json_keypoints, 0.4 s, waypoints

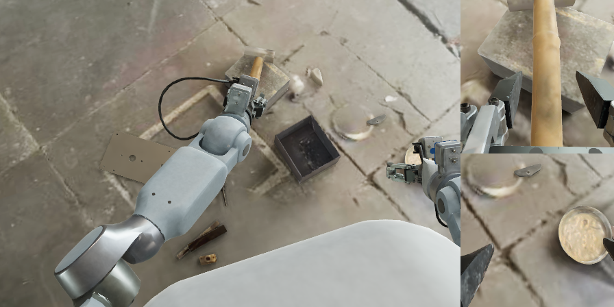R 260 -468 118, 47 -17 -87, -21 -97 7, 101. L 552 -181 81, 57 -40 -71, -57 -82 1, 52. Camera 94 21 1195, 28 -9 -96, -31 -95 0
{"right": {"points": [203.3, -447.5, 221.9, 272.8, -408.6, 113.7, 246.8, -526.5, 122.3]}, "left": {"points": [482.8, -132.9, 166.6, 531.3, -210.7, 81.3, 572.0, -152.0, 80.8]}}

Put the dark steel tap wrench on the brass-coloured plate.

{"right": {"points": [200.6, -490.7, 212.7, 269.4, -455.8, 102.6, 228.1, -569.8, 107.6]}, "left": {"points": [481.0, -132.2, 163.6, 528.7, -209.6, 77.3, 570.7, -150.3, 77.9]}}
